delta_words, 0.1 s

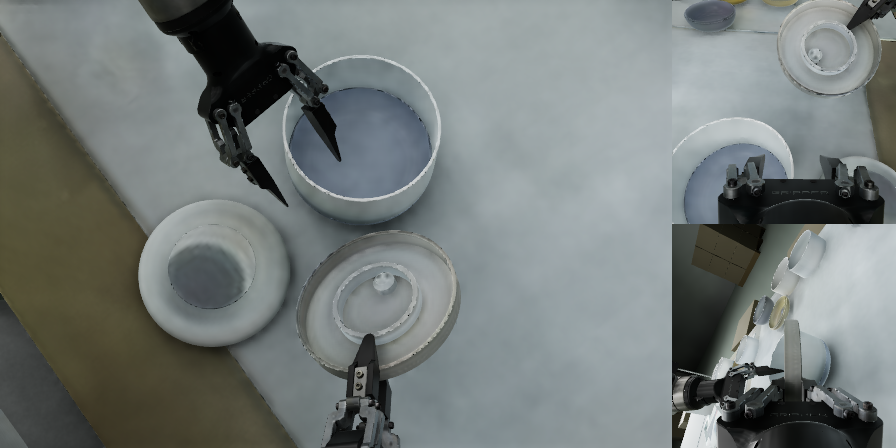R 28 791 157, 8 35 93, 35 87 -36, 17. L -24 858 327, 47 71 -52, -73 -1 -68, 61. Camera 958, 0 95 31, 100 0 0

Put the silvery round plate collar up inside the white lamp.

R right 0 tipaway 0 close 17 L right 8 up 51 near 29 tipnear 1 tipright 2 open 27
